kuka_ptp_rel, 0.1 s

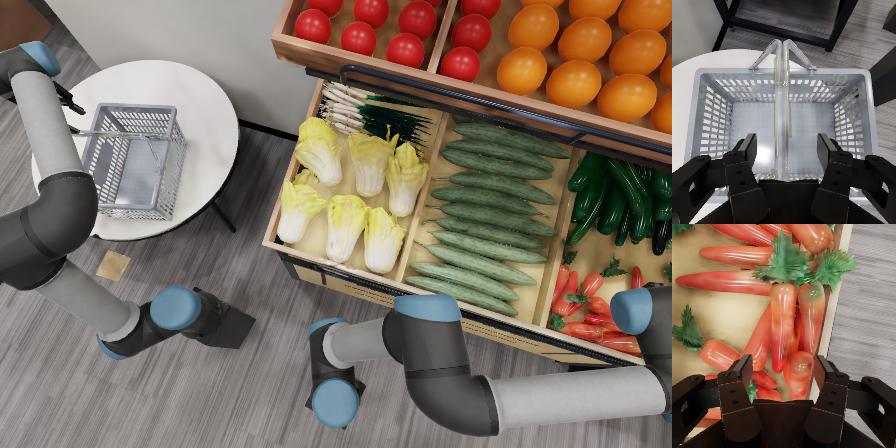R joints -236 -64 58 -94 -92 14, 508 -773 407, 6 -16 -98, -94 -35 0, 55. L joints -125 -69 66 -73 -112 122, 301 754 390, 19 -39 -90, -90 -44 1, 54. Camera 94 -199 1331, 29 16 -94, 48 -88 0

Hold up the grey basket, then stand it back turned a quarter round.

R: PTP_REL {A1 0.00, A2 0.48, A3 -0.31, A4 -0.03, A5 -0.18, A6 0.24}
L: PTP_REL {A1 -0.10, A2 0.02, A3 0.85, A4 -0.54, A5 -0.38, A6 0.11}
